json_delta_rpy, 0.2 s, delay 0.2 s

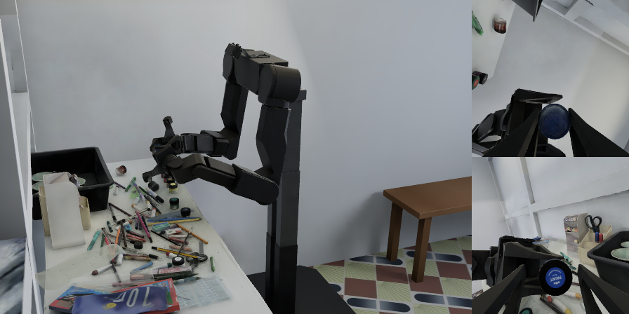R 506 54 179, 61 76 20, 79 -58 -19, 58. L 518 69 171, 27 -96 11, 38 21 90, 32. Base. Camera 837 1851 806, -30 -89 -34, -95 32 0

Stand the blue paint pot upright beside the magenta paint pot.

{"right": {"position": {"x": 3.8, "y": 1.2, "z": -1.2}, "rotation": {"roll": -0.2, "pitch": 0.1, "yaw": 0.0}, "grip": 0.22}, "left": {"grip": 0.21}}
